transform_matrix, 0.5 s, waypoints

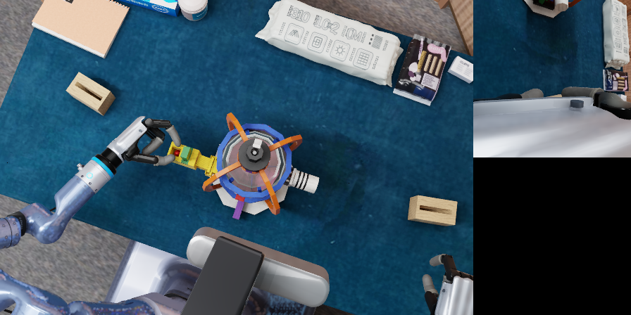R 307 -385 284, 39 52 -76, 88 2 47, 21, tips -23 85 132, -28 125 132, -29 84 76, -47 87 73, -63 88 64. L 367 179 192, 2 -100 3, 100 2 -1, 19, tips 32 88 132, 37 127 130, 36 85 76, 53 87 71, 71 91 66. Camera 214 -22 1363, 16 6 -99, 35 -94 0
right matrix: -0.254 0.884 0.392 0.307 0.857 0.017 0.516 -0.385 0.449 0.467 -0.762 0.284; gripper: 0.021; thumb: -0.023 0.085 0.132; index: -0.028 0.125 0.132; middle: -0.029 0.084 0.076; ring: -0.047 0.087 0.073; little: -0.063 0.088 0.064
left matrix: -0.006 1.000 0.024 0.367 -0.028 0.024 -0.999 0.179 -1.000 -0.007 0.028 0.192; gripper: 0.019; thumb: 0.032 0.088 0.132; index: 0.037 0.127 0.130; middle: 0.036 0.085 0.076; ring: 0.053 0.087 0.071; little: 0.071 0.091 0.066

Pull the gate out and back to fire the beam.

right matrix: -0.253 0.884 0.393 0.307 0.857 0.016 0.514 -0.385 0.448 0.467 -0.762 0.284; gripper: 0.026; thumb: -0.023 0.087 0.131; index: -0.028 0.123 0.131
left matrix: -0.005 1.000 0.020 0.368 -0.033 0.020 -0.999 0.177 -0.999 -0.006 0.033 0.193; gripper: 0.027
